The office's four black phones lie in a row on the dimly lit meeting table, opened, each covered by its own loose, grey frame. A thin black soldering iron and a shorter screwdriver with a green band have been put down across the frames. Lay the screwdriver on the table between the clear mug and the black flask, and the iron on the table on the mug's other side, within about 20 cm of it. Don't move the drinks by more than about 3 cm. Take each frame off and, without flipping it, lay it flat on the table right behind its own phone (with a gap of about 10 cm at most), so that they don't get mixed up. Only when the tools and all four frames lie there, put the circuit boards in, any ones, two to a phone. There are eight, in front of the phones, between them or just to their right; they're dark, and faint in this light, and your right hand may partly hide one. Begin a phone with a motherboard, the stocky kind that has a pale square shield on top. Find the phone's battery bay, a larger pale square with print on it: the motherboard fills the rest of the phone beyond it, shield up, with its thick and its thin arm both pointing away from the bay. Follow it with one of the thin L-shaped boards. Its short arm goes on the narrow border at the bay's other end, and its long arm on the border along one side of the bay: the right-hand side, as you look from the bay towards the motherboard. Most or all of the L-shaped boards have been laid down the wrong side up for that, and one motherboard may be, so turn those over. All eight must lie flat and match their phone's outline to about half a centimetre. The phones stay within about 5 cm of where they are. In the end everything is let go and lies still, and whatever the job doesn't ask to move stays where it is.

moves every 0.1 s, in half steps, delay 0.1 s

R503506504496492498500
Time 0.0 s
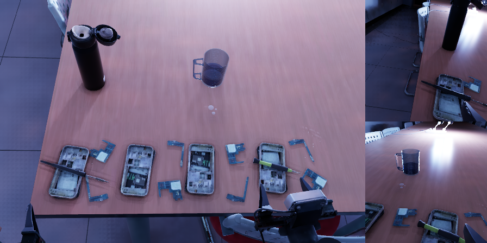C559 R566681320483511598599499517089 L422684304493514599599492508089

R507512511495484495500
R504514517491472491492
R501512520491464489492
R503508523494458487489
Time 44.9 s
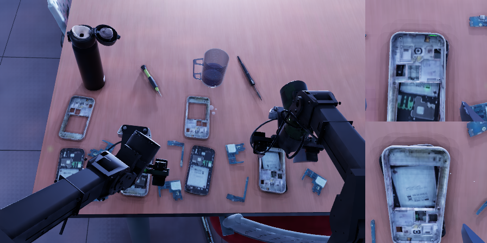C559 R574704345501600500599499488085 L484706337505588548599500490086

R495498491 L496494501
R495498491 L496494501
R493500491 L496494499
R493500493 L496494499
R497500496 L498496500
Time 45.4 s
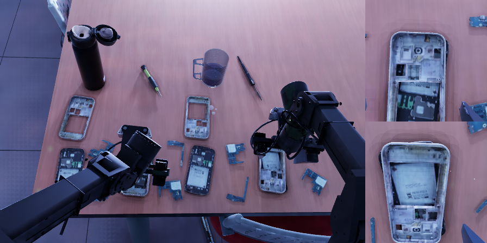C559 R574704344501600500599499488085 L484705337504587548600501490086

L498496502
L498496502
hold
hold
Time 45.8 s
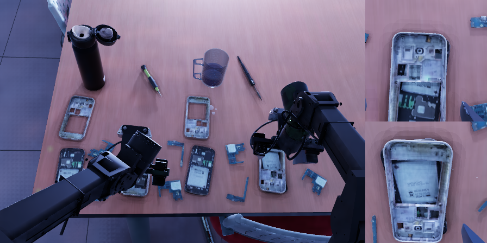C559 R573704344500600499599500489085 L484705337503587549600501491086

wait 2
R500522500 L501518506500498500500
R502544500 L504538513
R501548504 L504548515
R501544508 L503548510
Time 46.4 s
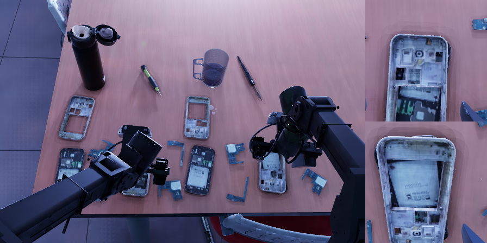C559 R574709343500600498599500489085 L484708338503587549600501492086

R501536508 L503536506
R499530506 L504532502
R499522504 L502524500
R499516504 L502520500
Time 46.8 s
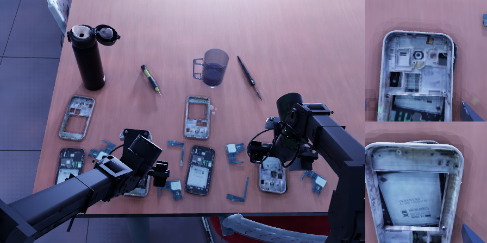C559 R574714343500600499599500489085 L484714339503587549600501492086

R499510504 L502512500
R500508502 L502510500
R500506502500502500460 L500510498498498498460
R500506502500502500460 L500508498498500498460
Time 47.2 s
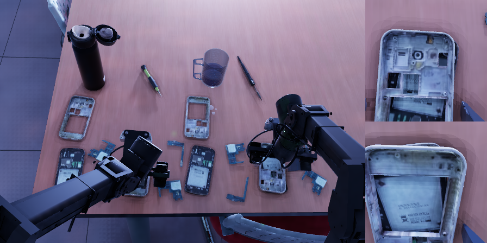C559 R574716343500600499599500489079 L484715339503587549600501492080

R500504502500502500460 L502508498498500500460
R500504502498502500460 L502508498498500500460
R500504502498502500460 L502508498498500500460
R500504502500502500460 L500508498498500500460
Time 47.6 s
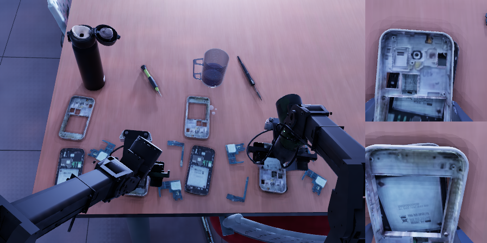C559 R574716343500600499599500488068 L484715340503587549600501493068

R500486500 L502490498
R502468500 L500472498
R502454500 L500458498
R500446500 L500446500
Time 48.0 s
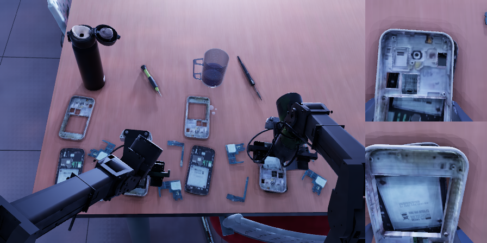C559 R574714344499600499599500488068 L484713339503588548600501493068

R500464498 L500458500
R501480496 L500478498
R501490496 L500490498
R500490500 L500490500
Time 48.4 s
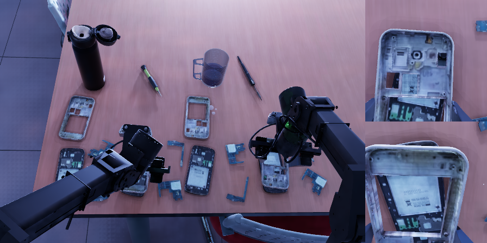C559 R574709344500600499599500488068 L484709339503588548600501493068

R500490500 L500490500
R500490500 L500490500
R500492500 L500490500
R500496500 L500492500
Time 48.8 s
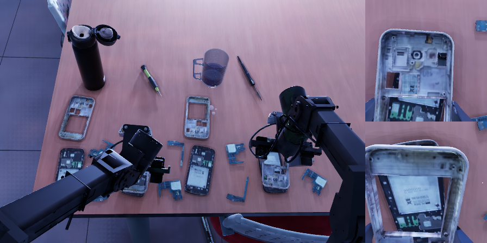C559 R574708344500600499599500488068 L484708339503588548600501493068

L500496502
hold
hold
hold
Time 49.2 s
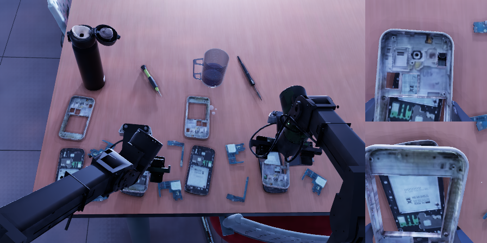C559 R574708344500600499599500488068 L485708339503588548600501493068

hold
R500500514500508500490 L499500526
R498500528500518500490 L500502550
R497504538500524500490 L497508570
R497508538498528500490 L497512570
R497508538498528500490 L499512570498504500490
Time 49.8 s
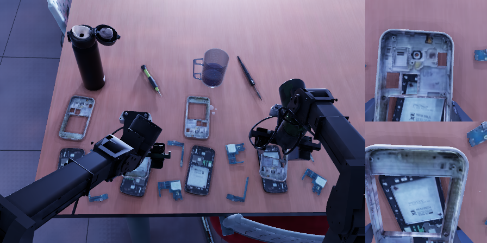C559 R573707349499600500597501477068 L484707350502587550600500494068

R497508538498530500490 L501512571
R497508540498532500490 L501512571
R495508540498532500490 L499512570
R494508548498536500490 L499516568
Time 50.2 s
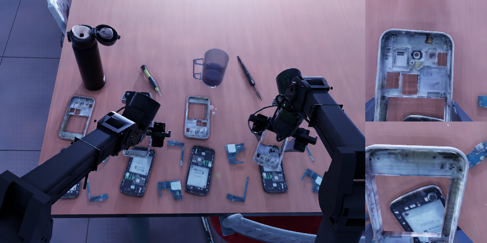C559 R573708358499600500591501459068 L484707364503586550600500494068

R493508556498540500490 L500520566
R494510560498544500490 L500520550
R495512558496546499490 L499520536
R496514550496542499490 L501522526
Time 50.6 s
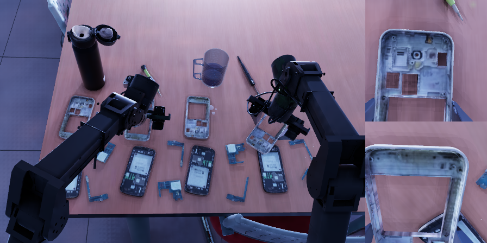C559 R571709369499600501578501438068 L484710377503587550600500494068

R497514540496536499490 L501526522
R497510522496522499490 L500520512
R498510514496516499490 L501522504
R498512514498514498490 L502524500
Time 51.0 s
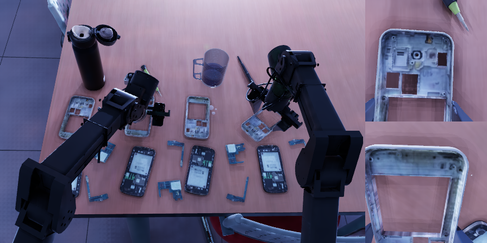C559 R571710377499600500565501424068 L484712380503587549600501493068

R498520516498514498490 L504524502
R498522512498510498490 L504520502
R499520508498508500490 L502514502
R501518504 L502510502
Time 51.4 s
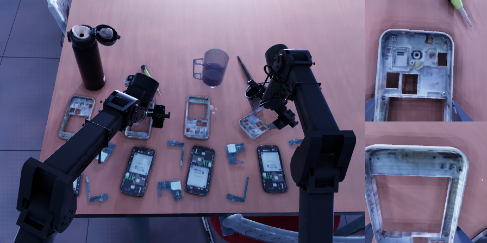C559 R570713379499600500559500419068 L484715380502587549600501493068

R502518502 L502508500
R500522502 L504506501
R500518500 L502508500
R500516500 L502506500
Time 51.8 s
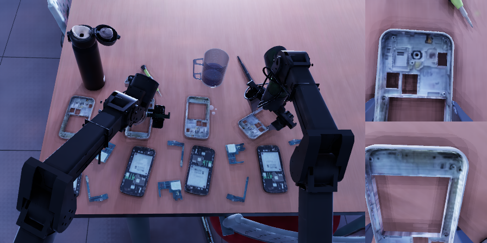C559 R570715380499600499558500418068 L484715380503587549600501493068

R502514502 L500504500
R502510502
R502508502
R500508500498500498514 L500502500500502500514
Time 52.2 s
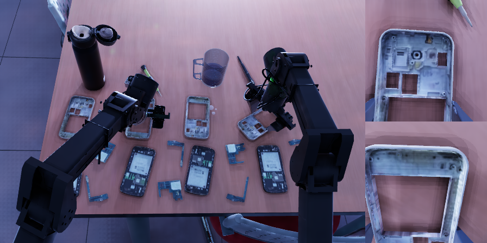C559 R570716380499600500558500418068 L484716380504587549600500493068

R500506500498500498514 L500502500500502500514
R502506498498500498512 L500502500500500500512
R502506498
R500506498
